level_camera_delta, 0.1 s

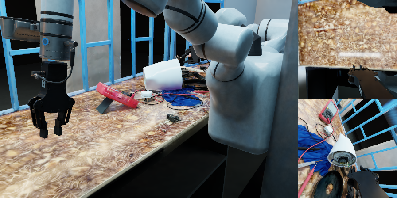R 179 225 1279, -78 44 43, -20 -84 50, 27. L -197 230 481, -11 98 -16, 61 19 77, 27. Camera 372, 0 32 95, 100 0 0

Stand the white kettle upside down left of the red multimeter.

R500500500500500500499 L496499497500500500499
